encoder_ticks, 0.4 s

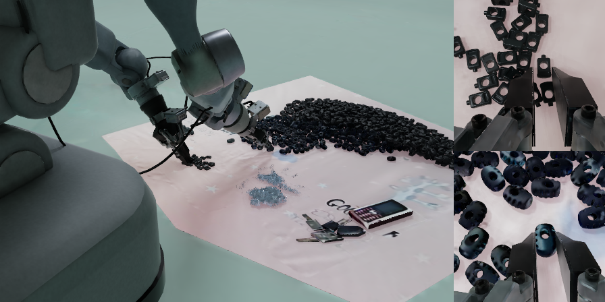R joints -38 83 -19 45 59 -1 41, 596 -168 11, 66 -23 -72, -33 -94 1, 14. L joints 23 -69 53 -45 -16 -6 42, 420 -11 10, -5 -62 -78, -100 7 0, 13. Camera -604 -742 711, 76 45 -47, 51 -86 -1
1616,2987,1826,2562,2721,2031,2512,14,2311,1257,2647,1531,1865,1976,2526,13

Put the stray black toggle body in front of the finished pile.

1616,2987,1826,2562,2721,2031,2512,0,2312,1260,2649,1528,1868,1978,2524,0
